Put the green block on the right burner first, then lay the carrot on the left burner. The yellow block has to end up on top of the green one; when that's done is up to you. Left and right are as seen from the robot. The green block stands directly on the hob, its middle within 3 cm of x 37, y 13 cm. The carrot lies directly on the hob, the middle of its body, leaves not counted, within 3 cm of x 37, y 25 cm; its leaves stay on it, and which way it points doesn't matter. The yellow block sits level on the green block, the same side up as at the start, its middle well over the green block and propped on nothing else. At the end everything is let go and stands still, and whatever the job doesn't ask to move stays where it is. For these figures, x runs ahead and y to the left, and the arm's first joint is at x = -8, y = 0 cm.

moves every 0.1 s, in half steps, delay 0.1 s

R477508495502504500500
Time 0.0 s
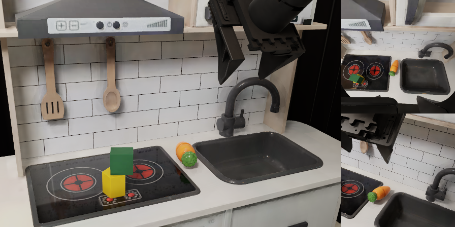C522 R526543391469568566590499544074

R455518490501506502500
R432530482503512503500
R425544478503520505500
R429556479501528504500
R459550490500526502500
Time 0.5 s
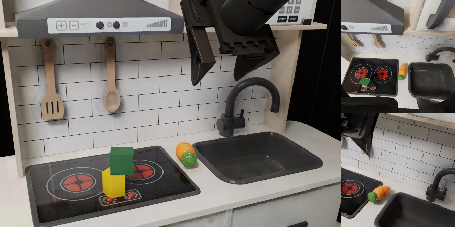C522 R513544386467564570590499543074

R459552499500530502500
R451560497500530500500
R435572489499532498500
R452568487497524497500
R457566490499528498500
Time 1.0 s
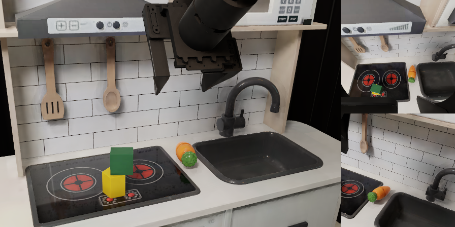C522 R499549383473561575594500534074

R455560491502530499500
R441564490504532499500
R449558488500522498500
R458548496504524501495
R465534502507524504495
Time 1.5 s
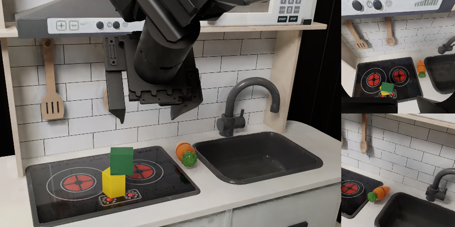C522 R490558380482560578597498523071

R460534503507522504500
R460540497506518501500
R470540497504516501500
R482530500502514500500
R489530502502510500500
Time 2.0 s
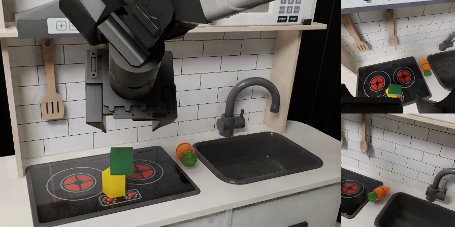C522 R483562379488557582599499515068

R491530502502508499500
R494538501500506498500
R494546499499504496500
R497550497497504493500
R499556496497504493500
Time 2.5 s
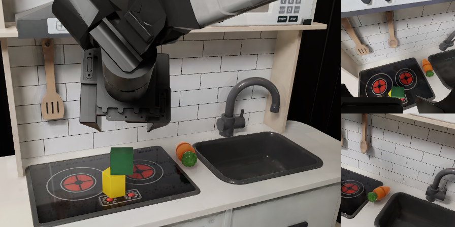C522 R481562381488554583599503512068

R502554492496504491500
R506552491496502491500
R508548492496502491500
R510548492496502491500
R510546492494502488500
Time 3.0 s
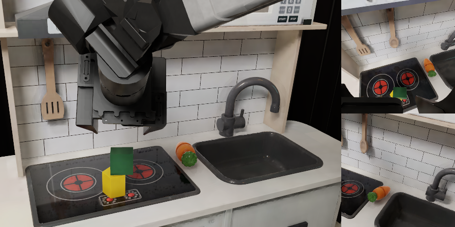C522 R480563381488554584599504512068

R511546490494502488500
R510542492496502489500
R510530492496502493500
R505512497
hold
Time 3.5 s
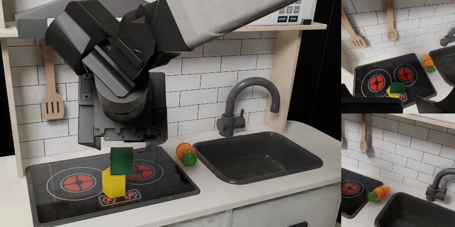C522 R481569380491556582599499511068

R502496500
hold
hold
hold
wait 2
R500496500
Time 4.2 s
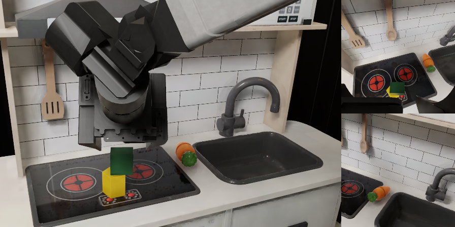C522 R482569379492556582599499511068

R500496502
R498494501
R498494501
R493496521
R489500540503498503500
R484524550
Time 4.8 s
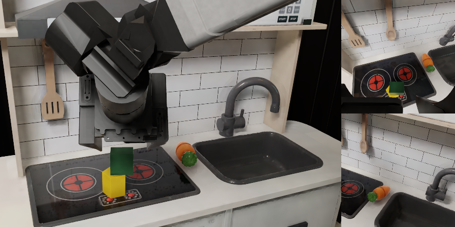C522 R481569380492556582599499511068

R485552556501494502500
R483562539501492502500
R483562521500490502500
R488544506500490502495
R489526504500492502495
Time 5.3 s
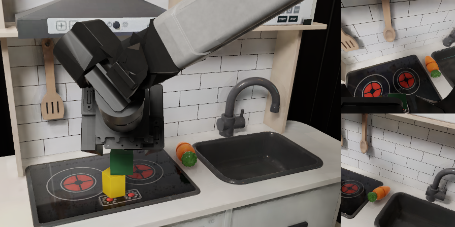C522 R480577387492555583599499510066

R493516503500492502491
R495516503500494500491
R498518501498494500495
R498518500499494498491
R500518500499494498491
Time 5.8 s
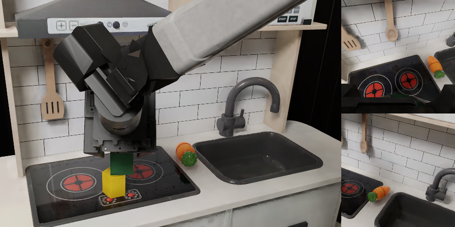C522 R479577387490555583599501512047

R502514500499496498491
R502512500499498498491
R502506500498500500491
R502502500500500500491
R502502499498500500495
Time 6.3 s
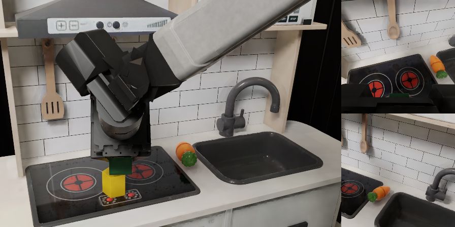C522 R479578388489555583599500513035

R502502499498500500495
R508482510498504500495
R513460522498506500505
R526462549500514500500
R531462571502520500500
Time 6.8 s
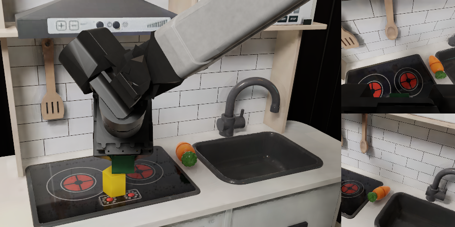C522 R481577390491556582599500511035

R532470583502524500500
R523480561502518499500
R515506541500518498500
R509520525500516500500
R504526526502516500500
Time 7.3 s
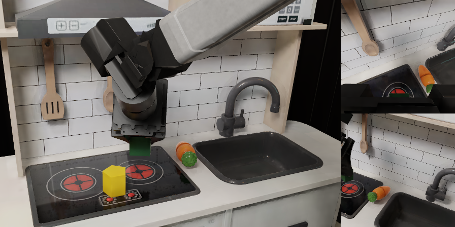C522 R486579402501557582600499499035

R506520528505518503500
R503504531509520506500
R498492528512516509500
R490484524514514511500
R486480524516510512500
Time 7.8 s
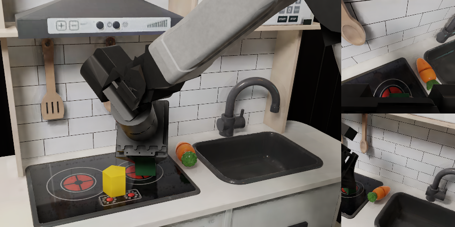C522 R489588403507560580600495495035

R487484522514510511500
R492492519512510509500
R494498515511510507500
R497496514509508506500
R498496510507508506500
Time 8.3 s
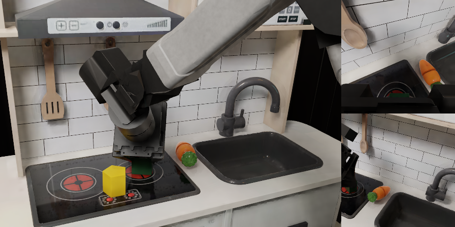C522 R487588405506557582600498493035

R501496506507508504500
R501496504505508503500
R503496505505508503500
R503496505505508503500
R501496504505506503500
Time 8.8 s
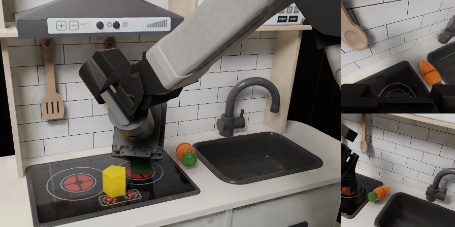C522 R487588405507556582600499492035

R501496502
R500496502
R500496500
R498496500
R498496500
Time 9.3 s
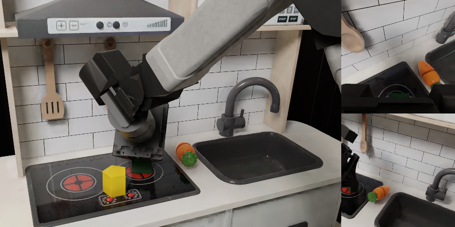C522 R488588406509555583599500490035

R496496499
R496496499
R498500500498498500500
R498504500
R498504500499498498523
R498504500499498498523
R498504500499498498516
R498504500
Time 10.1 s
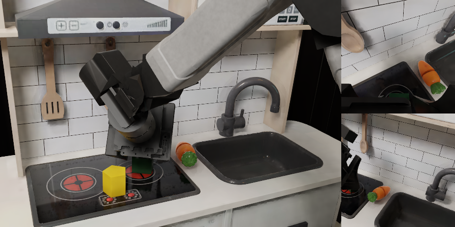C522 R488588406509555583599500490058

R498504500
R498504500
hold
hold
R497478487
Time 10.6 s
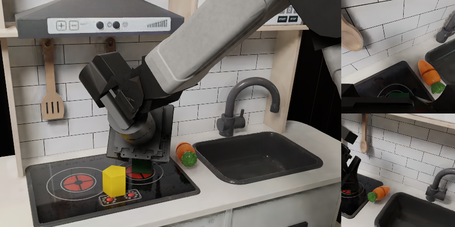C522 R488589406509555583599499490056

R496460474
R503424453500494500500
R505388433501488502500
R534364440503480505506
R569366452503474505506
R588428484500472500510
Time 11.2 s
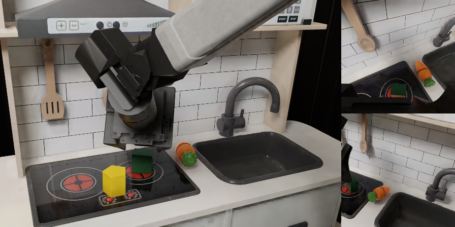C522 R490573397501554584600502498063

R593486514497472493506
R579522531496472493500
R550530534497470497500
R519512533503470503500
R500496535508472508500
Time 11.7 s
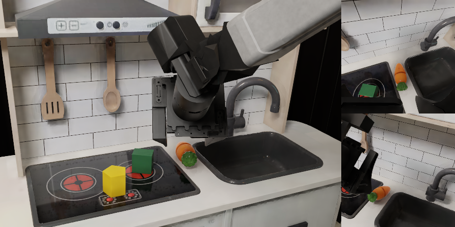C522 R508578402496559581600496508068

R495494532508474508500
R500500525506478508500
R501502515503484505500
R500510510501488502500
R498512508500490502500
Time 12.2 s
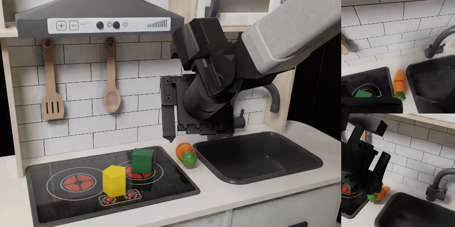C522 R509577407487555582599499516068

R504516509500492500500
R510516509500494500500
R510516509
R508514508
R505510505
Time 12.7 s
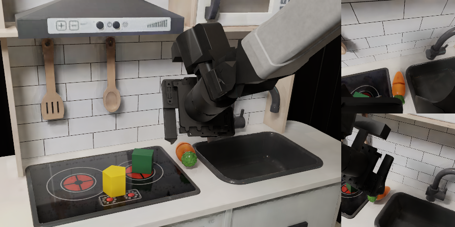C522 R510580409486555582598499518068

R504508501
R502504499
R503506497
R505506497
R505506497
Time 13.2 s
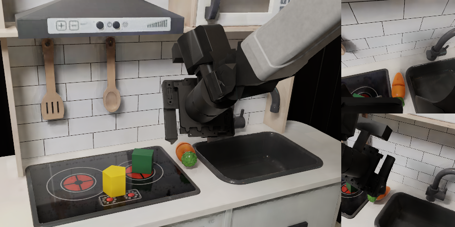C522 R510580409485554582598499519068

R505504497
hold
hold
R498496500
R500496502
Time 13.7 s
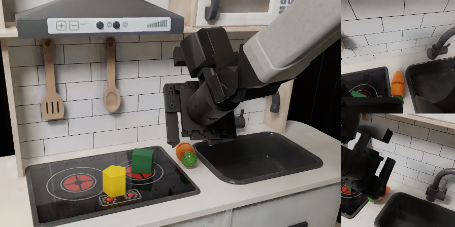C522 R510581409484556582598499520068

R500496500
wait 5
R491494521500502500500
R484492543500504500500
R479516557500508500500
R479544563498510500500
R491548539496508499500
R501548523498508500500
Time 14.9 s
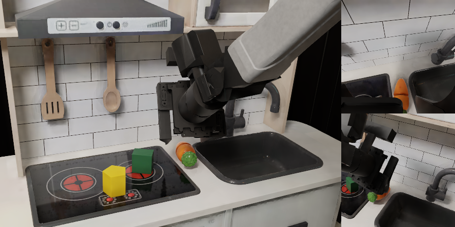C522 R507587415485557581598498519068

R502530517503506503500
R498516518507506506495
R502518511503506503495
R505518505500506500491
R505516503498506500491
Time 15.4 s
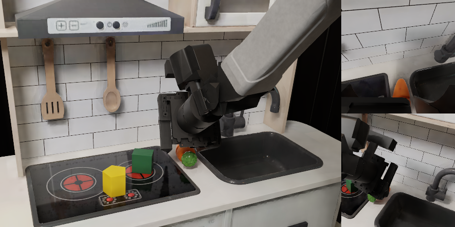C522 R507589417485555582598500518060

R505516503498506500495
R505518503498506500491
R506516501498506500491
R506508501498504500491
R504504501500504500491
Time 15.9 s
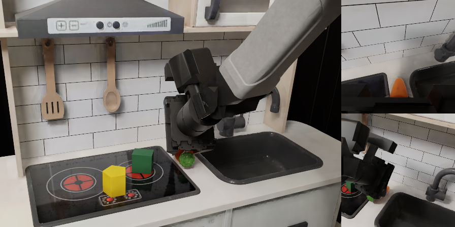C522 R507590418486555582599499517043

R502502500500502500491
R500502500500500500491
R500500500500500500495
R500500500500500500495
R504474491500500500495
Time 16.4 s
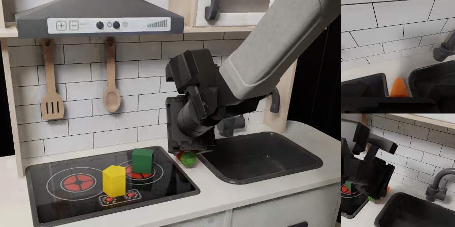C522 R508591418487555582599499516034

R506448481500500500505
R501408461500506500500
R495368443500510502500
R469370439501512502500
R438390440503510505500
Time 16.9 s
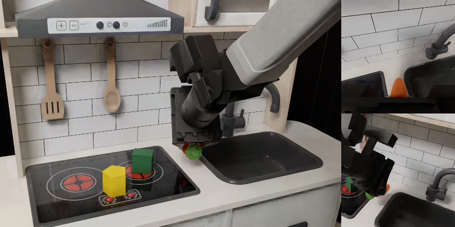C522 R508579412492556582599499511034

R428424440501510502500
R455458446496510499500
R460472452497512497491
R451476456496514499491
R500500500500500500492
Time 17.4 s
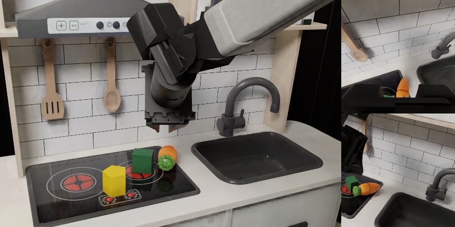C522 R496571404495555584600500506009

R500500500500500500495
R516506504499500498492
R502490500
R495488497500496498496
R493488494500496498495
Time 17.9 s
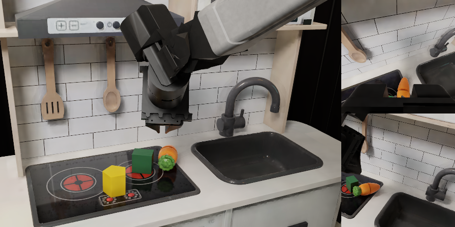C522 R496573405496555583600501504000

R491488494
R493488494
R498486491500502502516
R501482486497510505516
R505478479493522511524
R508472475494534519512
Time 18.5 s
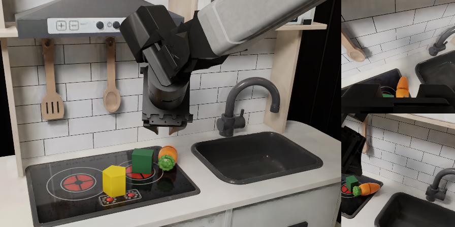C522 R497573404499557582600501500023

R509482478493542523523
R513496480492546525513
R511510488492548525523
R508524494492546525512
R503526495494534517508
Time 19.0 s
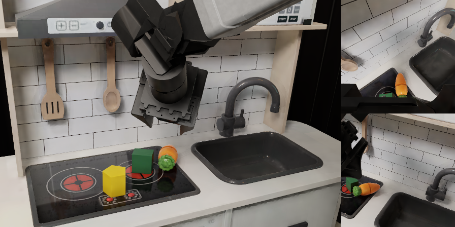C522 R498571402512560579596515475063

R503526495494532515510
R500518498496530516513
R496512501498526516506
R496512501499520512500
R496514499498516508500
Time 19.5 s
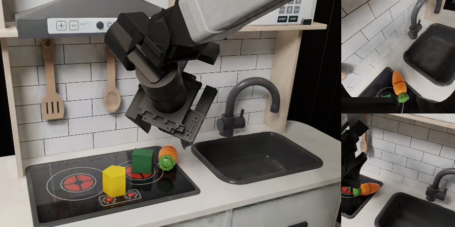C522 R498576402519563575589521459072

R494516501499512506500
R493514503501510506500
R494508501501506504500
R494504501
R496502501
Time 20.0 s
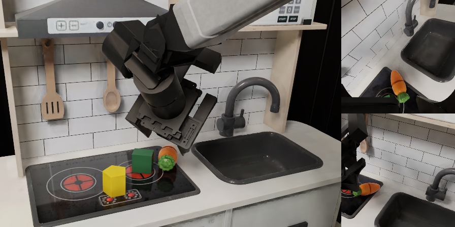C522 R498578402522564574586523455072

R494502499
R494502499
R496502499
R496502499
R496502499
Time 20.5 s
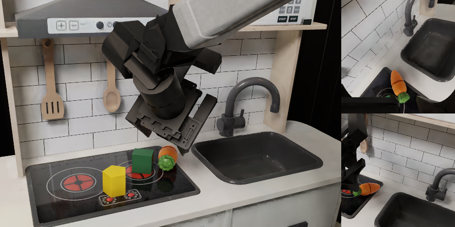C522 R498578402522564574586523454072

R496500499
hold
hold
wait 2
R507496522
R517496543
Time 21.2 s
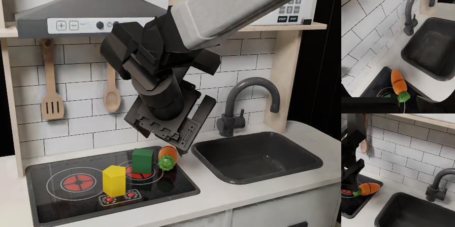C522 R497578402522564574586524454072

R518522556500502500500
R518548562
R508546545
R494544525500494502500
R487536511501492504500
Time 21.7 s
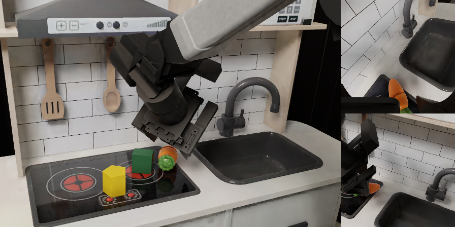C522 R500585410526564573584522451072

R488526507501494506495
R496526501497494503495
R500522498496494501491
R503520497496494501491
R503520495496494499491
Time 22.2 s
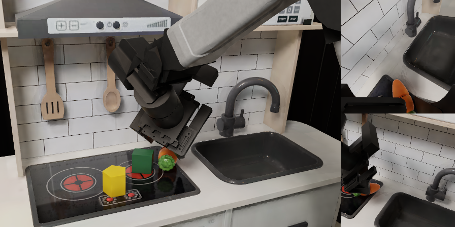C522 R498585411524562574584525452050

R503522495494494499491
R503518495494496499491
R502510499496496499491
R504506499498498500491
R506504499498500500491
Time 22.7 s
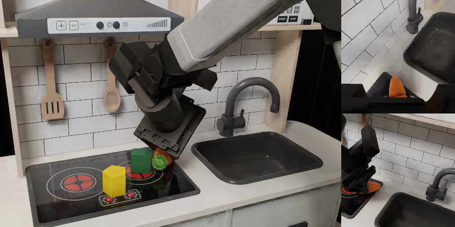C522 R497588411522564574586524454037

R506504499498502500491
R507504497498502500495
R507504497498502500495
R511478490499502498495
R514454483499502498505
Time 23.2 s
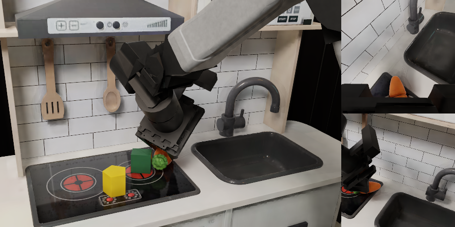C522 R497588411521564574585525454036

R513412464
R510372449
R480360444
R446360448510502511500
R427380444512502511500
